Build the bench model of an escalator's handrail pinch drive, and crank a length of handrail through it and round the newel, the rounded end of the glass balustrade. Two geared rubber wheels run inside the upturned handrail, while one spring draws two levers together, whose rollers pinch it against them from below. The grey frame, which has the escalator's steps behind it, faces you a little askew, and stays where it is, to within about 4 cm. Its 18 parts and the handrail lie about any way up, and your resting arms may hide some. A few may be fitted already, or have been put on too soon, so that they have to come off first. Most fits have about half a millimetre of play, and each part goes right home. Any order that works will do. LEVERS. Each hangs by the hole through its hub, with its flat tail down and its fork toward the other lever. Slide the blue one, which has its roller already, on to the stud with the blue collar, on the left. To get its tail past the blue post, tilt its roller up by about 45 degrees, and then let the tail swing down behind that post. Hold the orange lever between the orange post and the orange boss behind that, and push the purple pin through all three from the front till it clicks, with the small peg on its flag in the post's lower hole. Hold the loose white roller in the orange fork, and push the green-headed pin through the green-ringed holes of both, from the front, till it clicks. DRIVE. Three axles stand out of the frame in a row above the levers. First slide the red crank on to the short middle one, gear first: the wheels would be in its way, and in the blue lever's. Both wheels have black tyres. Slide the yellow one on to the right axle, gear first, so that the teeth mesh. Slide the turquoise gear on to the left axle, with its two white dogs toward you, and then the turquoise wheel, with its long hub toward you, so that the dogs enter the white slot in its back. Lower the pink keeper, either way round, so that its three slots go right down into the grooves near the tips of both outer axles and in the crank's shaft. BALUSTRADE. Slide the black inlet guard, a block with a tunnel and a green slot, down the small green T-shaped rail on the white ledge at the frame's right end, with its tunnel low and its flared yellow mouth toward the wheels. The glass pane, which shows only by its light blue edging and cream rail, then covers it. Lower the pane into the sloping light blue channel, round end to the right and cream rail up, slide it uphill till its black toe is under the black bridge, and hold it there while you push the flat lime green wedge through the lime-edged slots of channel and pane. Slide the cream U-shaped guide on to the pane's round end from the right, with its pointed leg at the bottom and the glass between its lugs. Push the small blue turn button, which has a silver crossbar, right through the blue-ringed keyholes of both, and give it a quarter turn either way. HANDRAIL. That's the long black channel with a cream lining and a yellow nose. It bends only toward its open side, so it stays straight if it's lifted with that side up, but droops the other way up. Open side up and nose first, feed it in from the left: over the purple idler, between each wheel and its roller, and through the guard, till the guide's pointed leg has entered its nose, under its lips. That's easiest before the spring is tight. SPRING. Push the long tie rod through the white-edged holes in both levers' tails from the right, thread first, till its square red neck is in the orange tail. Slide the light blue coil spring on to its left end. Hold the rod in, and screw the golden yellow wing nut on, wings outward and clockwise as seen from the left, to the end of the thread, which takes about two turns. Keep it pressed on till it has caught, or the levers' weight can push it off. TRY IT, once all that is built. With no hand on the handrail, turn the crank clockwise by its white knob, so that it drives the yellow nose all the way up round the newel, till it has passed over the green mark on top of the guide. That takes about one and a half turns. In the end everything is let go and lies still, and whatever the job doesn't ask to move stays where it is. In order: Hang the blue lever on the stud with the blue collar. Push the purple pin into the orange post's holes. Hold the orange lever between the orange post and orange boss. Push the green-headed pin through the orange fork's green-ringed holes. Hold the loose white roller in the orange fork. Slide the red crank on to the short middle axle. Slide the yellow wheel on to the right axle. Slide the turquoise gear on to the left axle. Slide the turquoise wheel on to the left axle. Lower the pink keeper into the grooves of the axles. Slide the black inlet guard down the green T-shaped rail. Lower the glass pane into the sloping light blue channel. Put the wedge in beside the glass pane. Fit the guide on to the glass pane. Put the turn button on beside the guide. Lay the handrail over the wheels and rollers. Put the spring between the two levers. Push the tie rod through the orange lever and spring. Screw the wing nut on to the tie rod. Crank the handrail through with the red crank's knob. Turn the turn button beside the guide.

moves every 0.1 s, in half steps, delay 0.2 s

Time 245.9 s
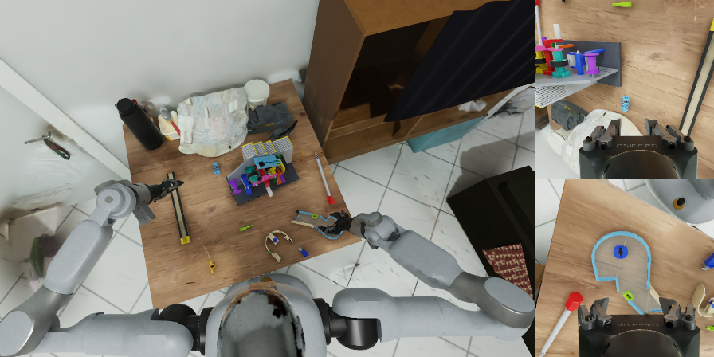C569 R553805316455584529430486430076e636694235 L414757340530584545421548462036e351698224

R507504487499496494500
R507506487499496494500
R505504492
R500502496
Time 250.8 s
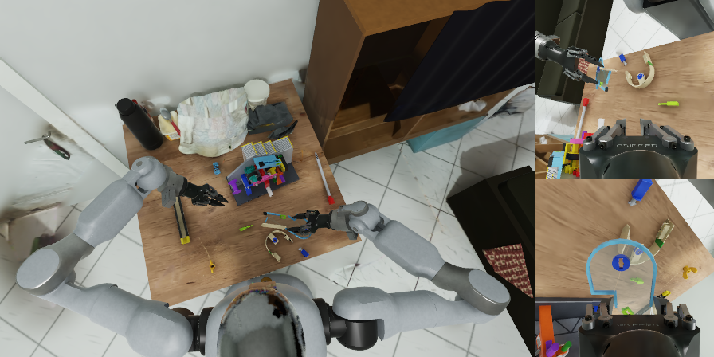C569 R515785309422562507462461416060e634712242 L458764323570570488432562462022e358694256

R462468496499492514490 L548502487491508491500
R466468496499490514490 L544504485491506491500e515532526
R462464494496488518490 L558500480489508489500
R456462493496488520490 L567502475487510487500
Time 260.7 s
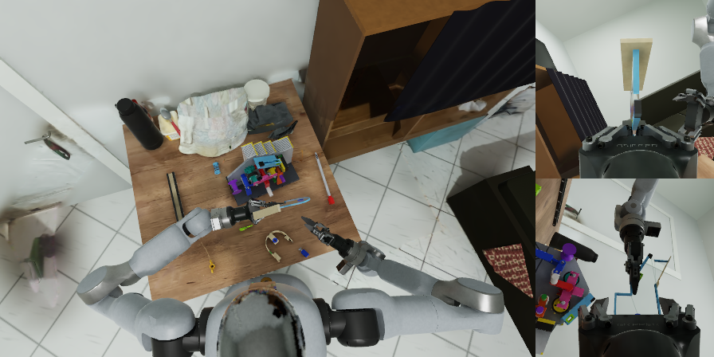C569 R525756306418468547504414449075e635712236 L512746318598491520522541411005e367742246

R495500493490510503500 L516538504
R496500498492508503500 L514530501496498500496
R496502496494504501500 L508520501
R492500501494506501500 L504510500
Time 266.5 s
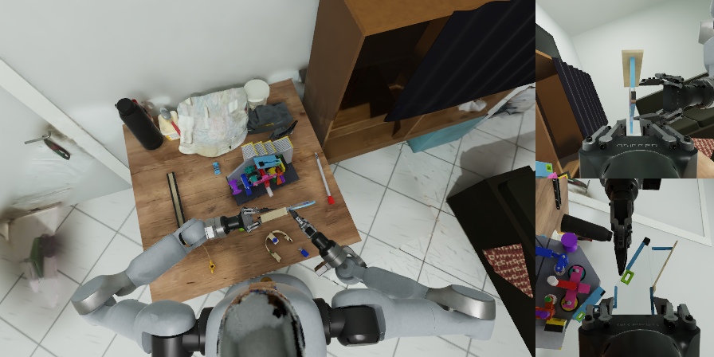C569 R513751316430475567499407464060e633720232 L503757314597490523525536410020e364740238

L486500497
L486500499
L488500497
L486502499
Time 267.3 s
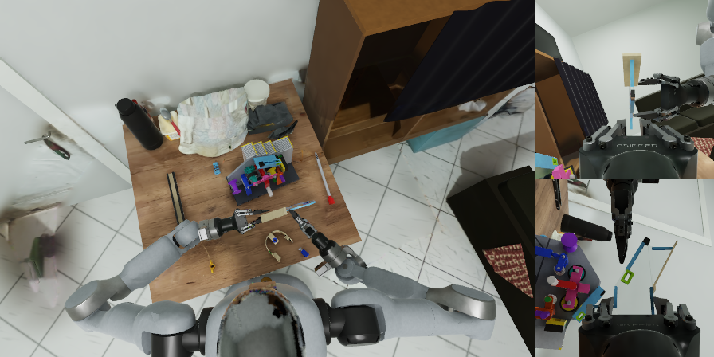C569 R513751316430475567499407464060e633720232 L498757313597490523525536410020e362738235

hold
R505496527490500499490 L480522500491500505500
R512492554480498498490 L460546502483500508500
R512484560480498498490 L451554503483498510500
R512488562484498498490 L458556500481498512500
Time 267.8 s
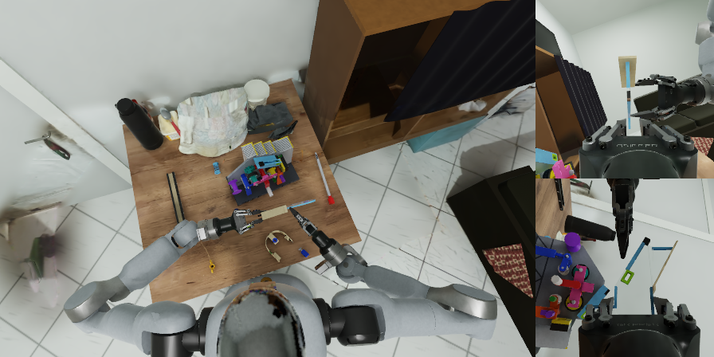C569 R514752319430479568499405470060e634718233 L496760313597493523524533409020e361737234

R511492566486496501490 L460556498477498512500
R516494574488498501490 L460558498476498514500e492484483
R516496578488498501490 L458560498478496516500e492486481
R514498578488496503490 L454558499480496514500
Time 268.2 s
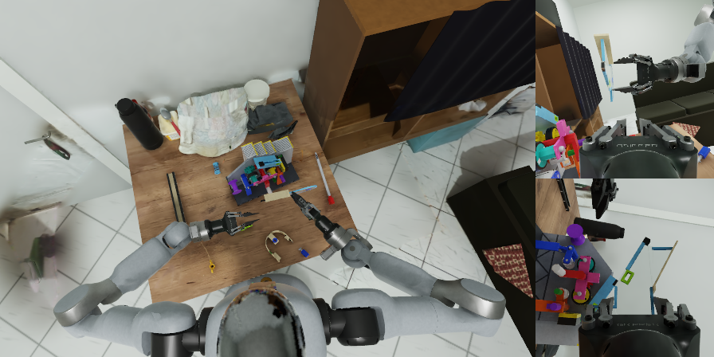C569 R516750332428489569499401483060e634714235 L487771313597504524523521405020e358732231

R516498578490496503490 L454558497480496514500
R516502578492496503490 L454562497480494516500
R514504576492494503490e481564512 L455562491480494516500
R516506578491496505490e478566516 L455562491480496516500
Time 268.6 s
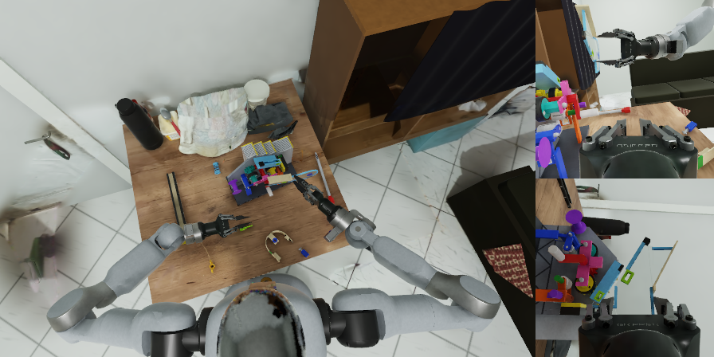C569 R518751346426494567501400493060e633720238 L478782313595518526524509403020e357728229

R514500554496500504490 L470540495489498511500
R511506551496498504490 L470540495491496513500
R506514557493492507490 L463550492488494517500
R511516568493494507490 L459554488486494517500
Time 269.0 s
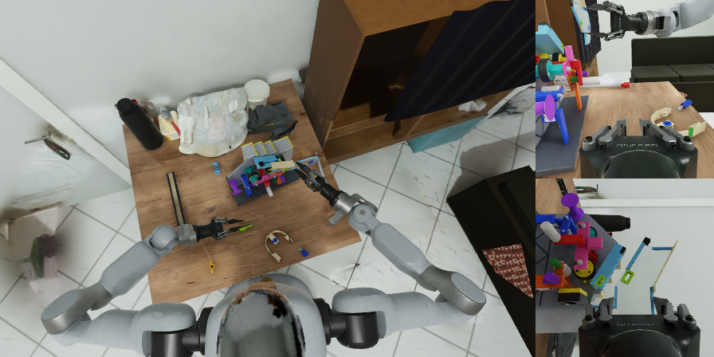C569 R520752358424496564504400498060e630730241 L471793312592530526527501404020e356725228

R510514553494496503490 L471540491491496511500
R502516536496498504490 L479534492493496511500
R497522526 L485532492495496512500
R492528519498498504490 L489526489495498508500e501502490
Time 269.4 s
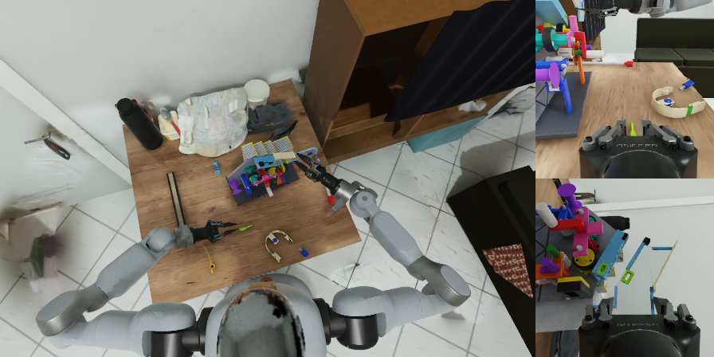C569 R521755368421495561508400502060e625738246 L464802310587541527530497405020e355722227

R494520517e481528512 L493522489495498506500
R496514516498498502490 L494516495497498506500
R499510512 L494512497
R501508510498498502490 L496510496500498504500
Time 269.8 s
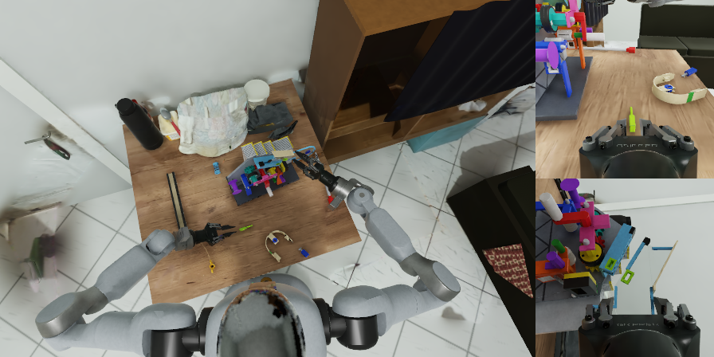C569 R520759372420495560509401504060e622743249 L462807309584546527533495406020e355722226

R497512508 L494512495
R497512510 L497512494498500504500
R495510508 L494512495498500504500
R497506506500498502490 L496508498
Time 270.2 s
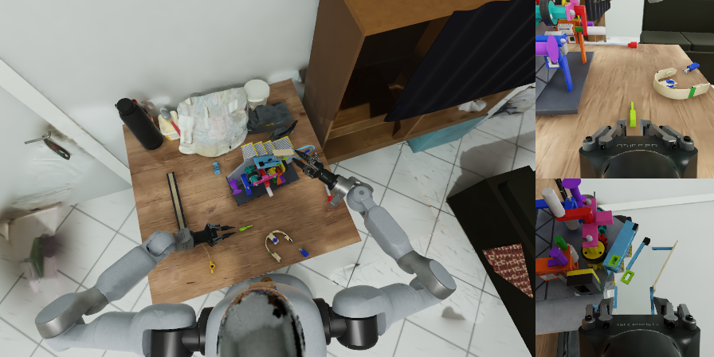C569 R520761374420495559510401505060e620745251 L461809308583549528534496406020e355722225

R498502502 L498504498
R500500502
hold
hold
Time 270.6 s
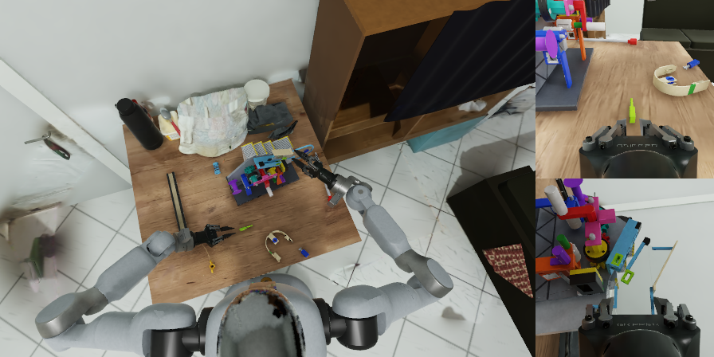C569 R519762374419495558511401505060e619746251 L461810308582550527534495406020e355722225

hold
L515510506506498505500
L527516509511498507500
L538510504510500505500
L524506501
L520504502
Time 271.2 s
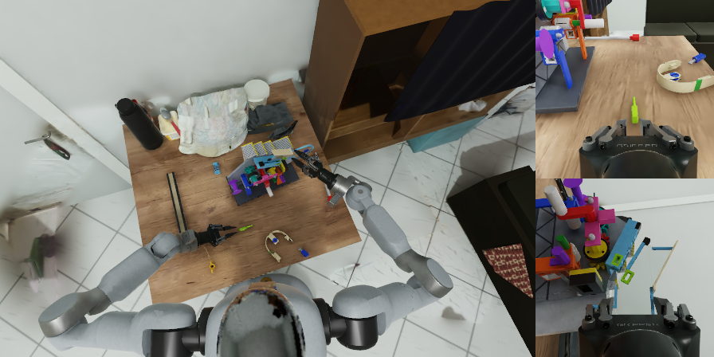C569 R519762374419494558511401505060e619746252 L463813310580552531535502406020e355724226

L515506506
L515508506
L512508505
L512506505
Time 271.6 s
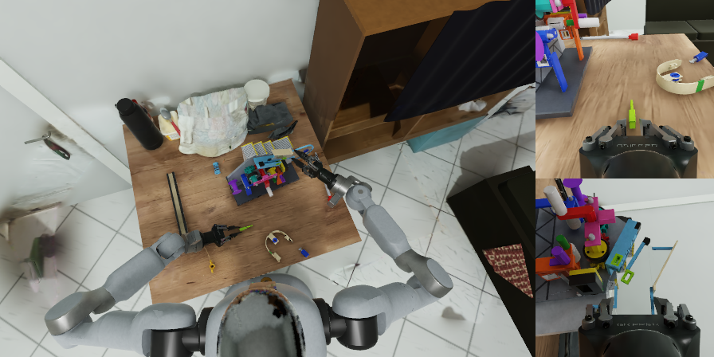C569 R519762374419494558511401505060e619746252 L467814310580552531535503406020e357728226

L506502505
L508502503
L510506503
L510504503
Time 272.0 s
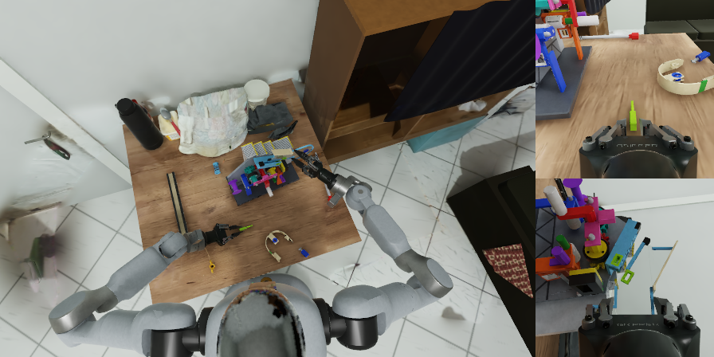C569 R519762374419494558511401505060e619746252 L469815311580552531535503406020e358730227

L504502502502500500480
L502500502502500500480
L502500500500500500488
L502500498500500498492
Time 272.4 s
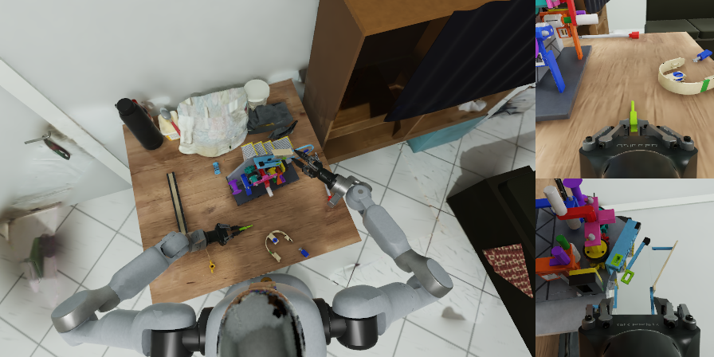C569 R519762374419494558511401505060e619746252 L470816311579552532535503406011e358731227

L502500498500500498492
L502500498500500500492
hold
hold
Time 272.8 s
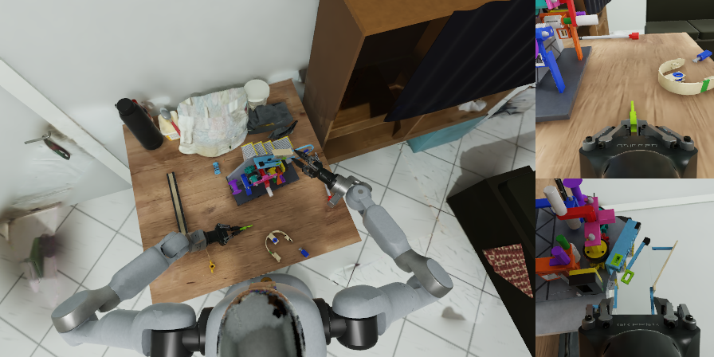C569 R519762375419494558511401505060e619746252 L470816311580551532535504406009e358732227

hold
hold
L500484500
L500470500
L506428503
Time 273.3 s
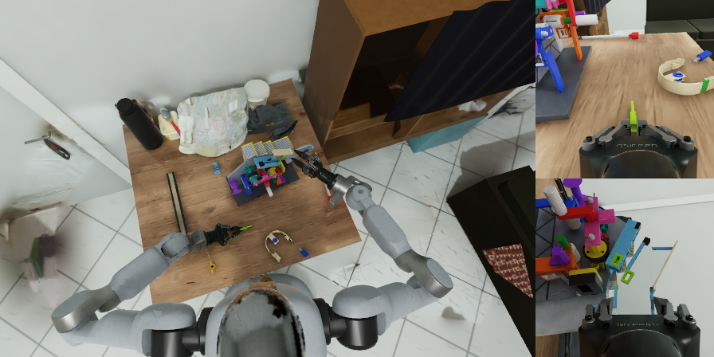C569 R519762375419494558511401505060e619746252 L470816311580552531535503406009e357730227

L513394505500500500492
L527378509494498499492
L537380508488494499492
L547384513482490496492
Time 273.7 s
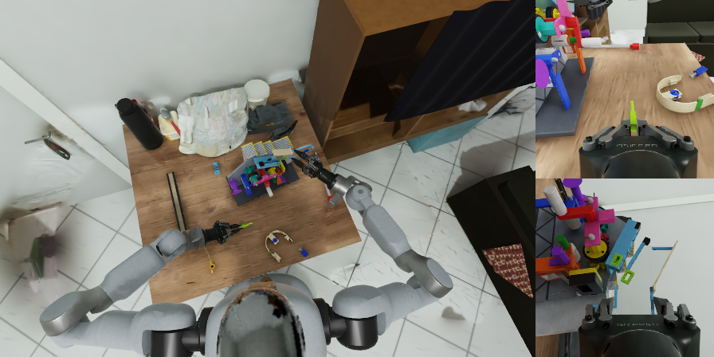C569 R519762375419494558511401505060e619746252 L471800312579554531537500407009e356724227

L548386517480486496492e508526517
L554390524479482494492e517548530
L558392526477480491492
L559402530477478489492
